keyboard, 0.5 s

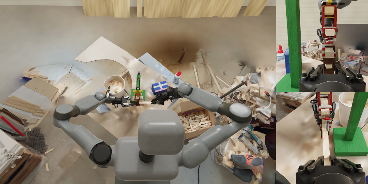R 98 1203 550, -69 72 1, 4 3 100, 16. L -16 1206 554, 99 13 -4, -4 1 -100, 29. Camera 1295, 0 88 47, 100 1 0

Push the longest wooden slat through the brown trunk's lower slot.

R> a35 w2 x16 L> x29
